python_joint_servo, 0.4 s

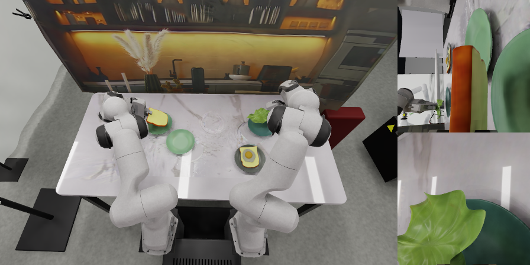R joints -26 44 1 -93 41 118 -7, 621 -414 89, 11 60 -79, 4 -80 -60, 8. L joints 21 67 10 -60 -58 66 -82, 610 339 106, -25 -93 -27, 7 26 -96, 14. Camera -199 -8 1183, 53 3 -85, 2 -100 -2
right.servo_j([-0.457, 0.772, 0.015, -1.623, 0.724, 2.062, -0.129])
right.gripper.move(0.008)
left.servo_j([0.370, 1.173, 0.175, -1.054, -1.005, 1.151, -1.430])
left.gripper.move(0.014)

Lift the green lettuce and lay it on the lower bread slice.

right.gripper.move(0.006)
left.servo_j([0.370, 1.148, 0.167, -1.088, -1.020, 1.143, -1.438])
